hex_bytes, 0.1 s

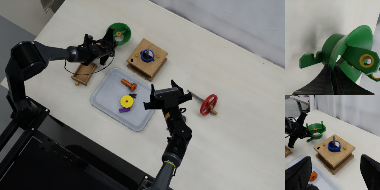R 73 1043 372, -20 41 89, 98 0 22, 65. L -122 1230 635, 35 73 58, 30 -68 67, 4. Camera 1307, 0 95 31, 100 0 0

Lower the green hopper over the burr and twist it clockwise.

8008008008008008005837FE803804800800800FFF
